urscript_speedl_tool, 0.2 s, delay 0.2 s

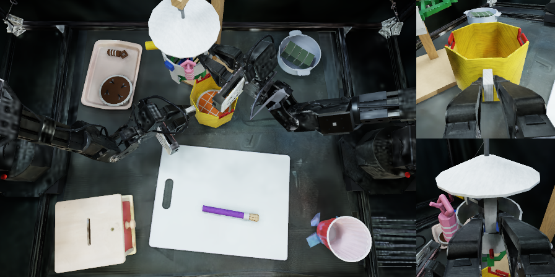R -1 455 290, -77 1 63, 63 -1 77, 13. L -39 640 233, 83 21 52, 53 2 -85, 12. Camera 721, 1 97 24, 100 -1 0

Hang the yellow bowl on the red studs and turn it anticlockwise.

speedl(in_tool([0.000, 0.000, 0.000, 0.00, 0.00, 0.00]), a=5) # right
rq_move(255) # right
speedl(in_tool([0.001, -0.050, -0.015, 0.05, -0.01, -0.01]), a=5) # left
rq_move(255) # left
